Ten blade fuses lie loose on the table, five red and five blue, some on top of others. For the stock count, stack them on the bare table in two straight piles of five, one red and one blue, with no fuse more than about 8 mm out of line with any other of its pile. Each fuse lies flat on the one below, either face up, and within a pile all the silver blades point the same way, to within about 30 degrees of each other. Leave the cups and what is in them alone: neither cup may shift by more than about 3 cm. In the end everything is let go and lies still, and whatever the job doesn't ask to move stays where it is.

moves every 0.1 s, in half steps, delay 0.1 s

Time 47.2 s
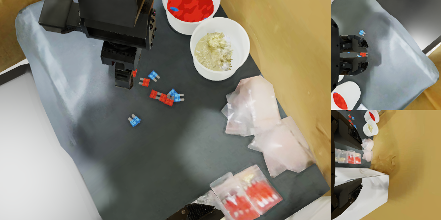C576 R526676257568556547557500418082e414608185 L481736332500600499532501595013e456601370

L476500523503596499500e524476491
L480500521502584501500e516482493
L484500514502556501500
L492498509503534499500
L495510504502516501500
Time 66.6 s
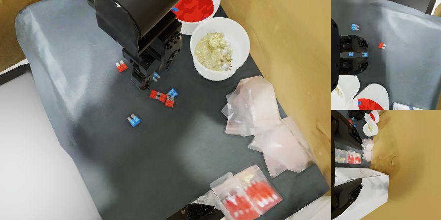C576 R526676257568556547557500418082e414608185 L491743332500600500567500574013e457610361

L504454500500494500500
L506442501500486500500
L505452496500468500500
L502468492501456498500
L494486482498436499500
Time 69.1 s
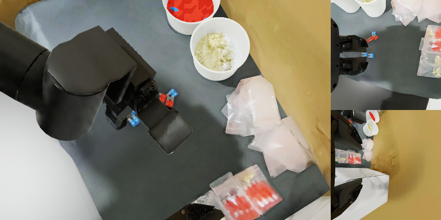C576 R526676257568556547557500418082e414608185 L483733311501600501426501433013e415640327

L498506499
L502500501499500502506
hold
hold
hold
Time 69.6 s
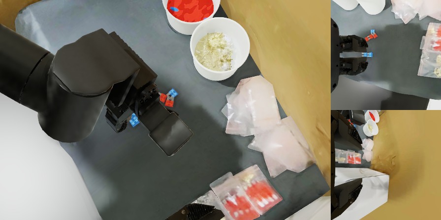C576 R526676257568556547557500418082e414608185 L483735311500600500426500432013e415640326

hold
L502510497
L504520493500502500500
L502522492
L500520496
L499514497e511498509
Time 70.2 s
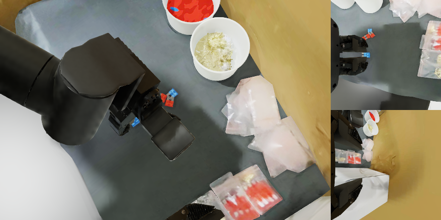C576 R526676257568556547557500418082e414608185 L484738310500600500426500433013e417640325

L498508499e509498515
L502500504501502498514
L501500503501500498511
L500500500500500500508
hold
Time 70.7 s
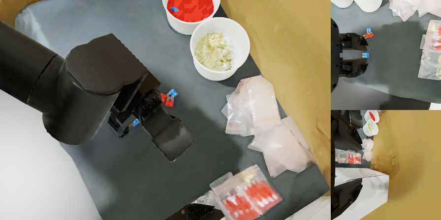C576 R526676257568556547557500418082e414608185 L484739310500600500426500433021e418640326

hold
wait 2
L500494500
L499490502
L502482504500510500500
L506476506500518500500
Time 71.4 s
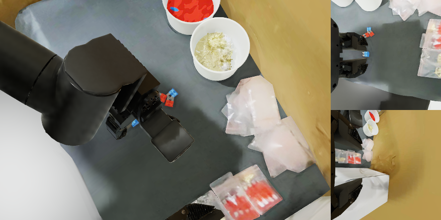C576 R526676257568556547557500418082e414608185 L483738309499600499425499434022e418640328

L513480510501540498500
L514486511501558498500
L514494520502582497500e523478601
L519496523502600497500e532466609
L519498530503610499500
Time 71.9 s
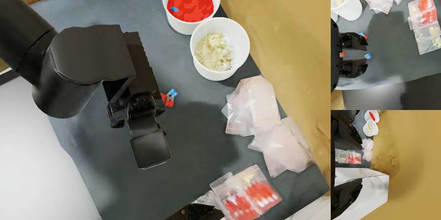C576 R526676257568556547557500418082e414608185 L485735311500600499402499479022e421637343

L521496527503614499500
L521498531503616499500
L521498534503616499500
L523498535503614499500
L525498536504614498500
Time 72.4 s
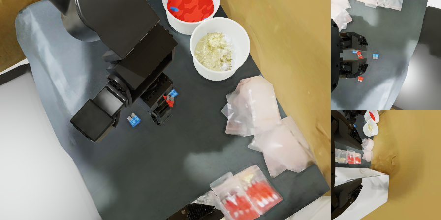C576 R526676257568556547557500418082e414608185 L489735315499600498432501574022e434625361

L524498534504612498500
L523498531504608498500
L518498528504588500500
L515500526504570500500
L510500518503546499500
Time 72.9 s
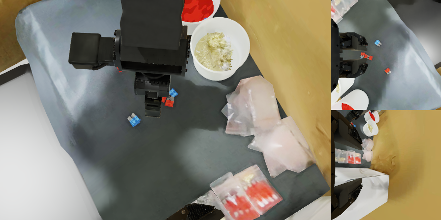C576 R526676257568556547557500418082e414608185 L494735320500600499516501599022e454613361

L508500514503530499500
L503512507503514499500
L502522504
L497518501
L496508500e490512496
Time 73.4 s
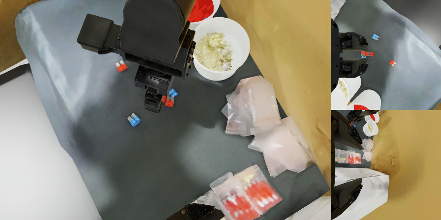C576 R526676257568556547557500418082e414608185 L495737322500600500534500594022e458611358

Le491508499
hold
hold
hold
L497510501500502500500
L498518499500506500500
